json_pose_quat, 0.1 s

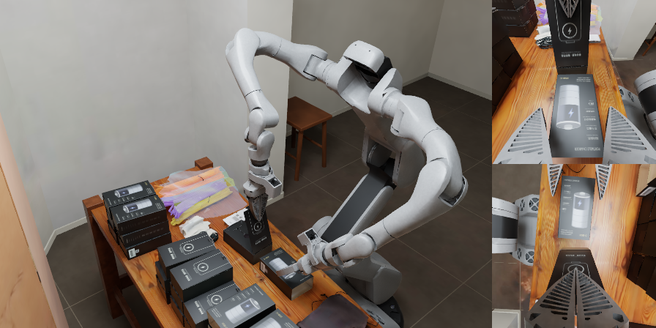R 380 -75 194, 1 0 -100, 99 11 1, 0. L 363 110 96, 2 -66 -75, -100 -4 0, 114. Base. Head 0 49. Camera 1180 1017 1353, -47 -68 -56, -83 56 0
{"right": {"position": [0.380, -0.075, 0.194], "rotation": [0.002, 0.665, 0.747, 0.003], "gripper": 0.000}, "left": {"position": [0.363, 0.110, 0.096], "rotation": [0.246, 0.673, -0.649, 0.256], "gripper": 0.114}, "base": [0.000, 0.000, 0.000], "head": [0.000, 0.860]}

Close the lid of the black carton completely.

{"right": {"position": [0.380, -0.084, 0.188], "rotation": [0.001, 0.665, 0.747, 0.003]}, "head": [0.000, 0.858]}
